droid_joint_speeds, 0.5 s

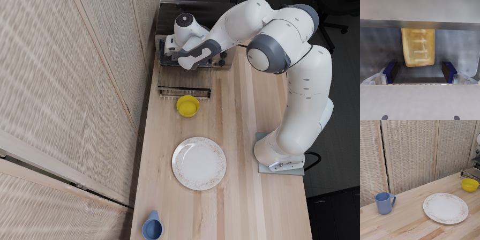R joints -37 25 -7 -118 -11 150 -81, 435 -441 140, -1 -19 -98, -100 -3 2, 78. Camera 408 351 1084, 3 -42 -91, -100 -6 0

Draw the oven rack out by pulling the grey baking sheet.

[0.00, 0.00, 0.00, 0.00, 0.00, 0.00, 0.00, 0.00]
